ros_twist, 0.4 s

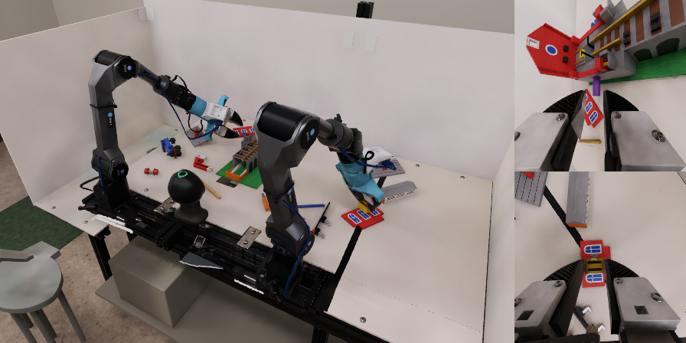R 273 -391 206, 37 -25 -89, -54 -84 2, 33. L 429 125 222, 58 -53 -63, -73 2 -68, 28. Camera -543 -509 840, 71 40 -57, 49 -87 0

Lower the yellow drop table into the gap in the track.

right_twist: {linear: {x: 0.002, y: 0.001, z: 0.001}, angular: {x: 0.00, y: 0.00, z: 0.00}}
right_gripper: {position: 0.000}
left_twist: {linear: {x: 0.000, y: 0.000, z: 0.000}, angular: {x: 0.00, y: 0.00, z: 0.00}}
left_gripper: {position: 0.029}
